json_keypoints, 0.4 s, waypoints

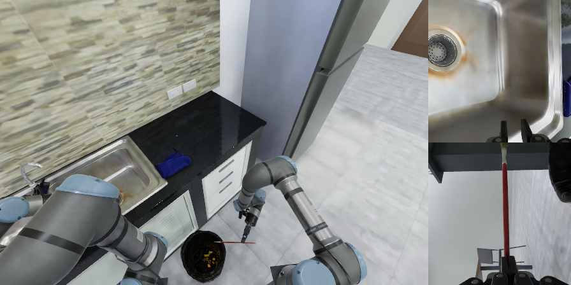R 264 -162 -385, -84 54 1, -1 -1 -100, 5. L 391 581 83, 46 -55 -70, 43 -55 71, 18. Camera -53 5 872, 68 -3 -73, -8 -100 -3
{"right": {"points": [364.6, -227.8, -385.5, 264.2, -162.3, -372.4, 263.9, -162.5, -397.1]}, "left": {"points": [336.5, 647.0, 167.5, 399.6, 570.9, 96.8, 383.1, 592.0, 69.6]}}

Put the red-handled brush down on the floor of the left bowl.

{"right": {"points": [364.8, -227.8, -385.4, 264.3, -162.3, -374.4, 264.0, -162.5, -394.9]}, "left": {"points": [319.8, 648.4, 192.5, 392.6, 573.7, 130.1, 375.7, 591.1, 101.1]}}
